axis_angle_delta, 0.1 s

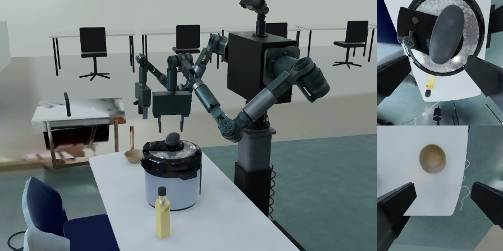R 438 -416 248, 4 -1 -100, 1 -100 1, 80. L 448 104 351, 1 -9 -100, -99 17 -2, 80. Camera 939 1680 966, -32 -88 -34, -94 34 0

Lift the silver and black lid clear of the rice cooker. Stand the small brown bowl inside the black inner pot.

right position: 0.0 0.0 0.0
left position: -1.9 -3.0 0.8; rotation: 0.26 -0.03 -0.97 15.5
